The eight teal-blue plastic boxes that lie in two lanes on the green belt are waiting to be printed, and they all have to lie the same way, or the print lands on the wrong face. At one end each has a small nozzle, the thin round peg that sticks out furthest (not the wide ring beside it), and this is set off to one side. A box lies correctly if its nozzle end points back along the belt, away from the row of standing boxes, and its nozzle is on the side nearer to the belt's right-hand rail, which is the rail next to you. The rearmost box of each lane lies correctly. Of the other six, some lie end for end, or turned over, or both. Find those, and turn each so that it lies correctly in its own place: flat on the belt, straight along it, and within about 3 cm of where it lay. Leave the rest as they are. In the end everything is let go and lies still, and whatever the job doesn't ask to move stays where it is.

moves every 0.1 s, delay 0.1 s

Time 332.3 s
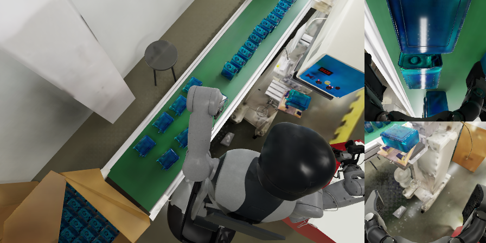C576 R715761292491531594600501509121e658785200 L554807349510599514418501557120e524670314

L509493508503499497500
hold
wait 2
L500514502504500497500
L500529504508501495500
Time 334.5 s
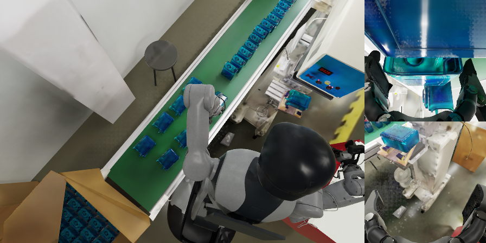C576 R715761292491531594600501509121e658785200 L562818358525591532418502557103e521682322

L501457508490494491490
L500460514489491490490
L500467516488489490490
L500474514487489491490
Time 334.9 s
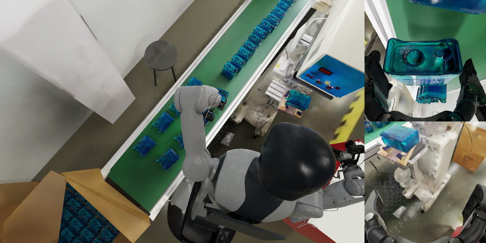C576 R715761292491531594600501509121e658785200 L563804359532593519414520548103e512674317

L500478514487489491490
L501482514487488491490
L500485514487487492490
L499489512487488493490
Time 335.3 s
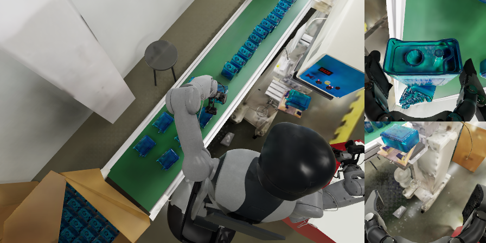C576 R715761292491531594600501509121e658785200 L563795363541591506412538527103e505675316

L499491511487488494490
L498494511487486494490
L498495511487486494490
L496496510486486495490
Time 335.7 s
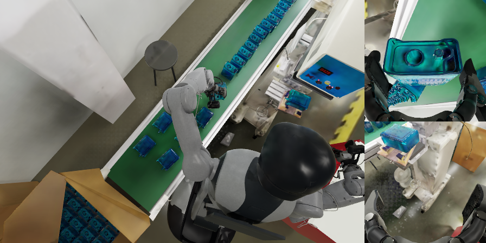C576 R715761292491531594600501509121e658785200 L563792367549587496413549502103e502680318

L497497510487486495490
L497498509487486495490
L496499508487486496490
L495500508487486496490
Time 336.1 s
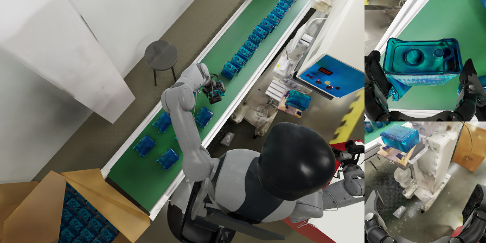C576 R715761292491531594600501509121e658785200 L562790370556582489419552474103e500686321

L495500508487485496490
L494501508487485496490
L495501507488485496490
L494503506488485496490
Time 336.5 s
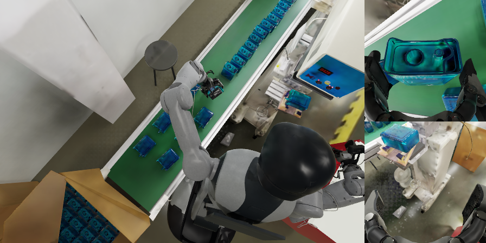C576 R715761292491531594600501509121e658785200 L560790373563577486430548448103e498691322

L494503505488485495490
L493503505488485495490
L492503505488485495490
L492504505488485495490
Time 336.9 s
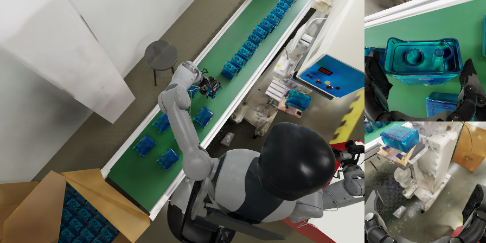C576 R715761292491531594600501509121e658785200 L558791375571570487446541426103e495696323

L492505504488485495490
L492505503488485494490
L492505504488485494490
L491506503488484494490
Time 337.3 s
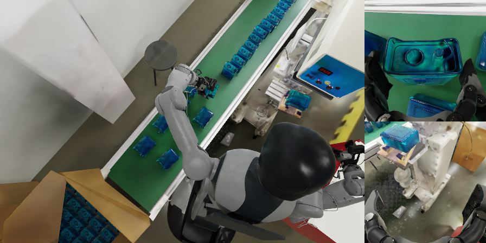C576 R715761292491531594600501509121e658785200 L556793376578562491467529410103e492700323

L491506503489484494490
L491507500489485493490
L492507500489486492490
L492507499489486491490
